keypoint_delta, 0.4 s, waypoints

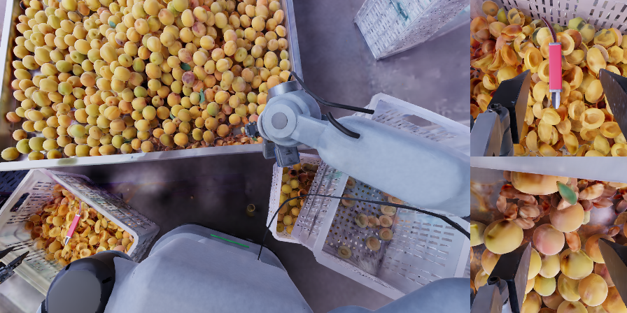R 69 644 205, -10 96 25, -97 -3 -25, 52. L -687 743 -169, 16 84 52, 96 0 -28, 50. Camera 1146, 0 98 18, 100 0 0

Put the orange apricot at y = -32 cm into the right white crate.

R483579518502498509496500497 L500500500504500499496500501
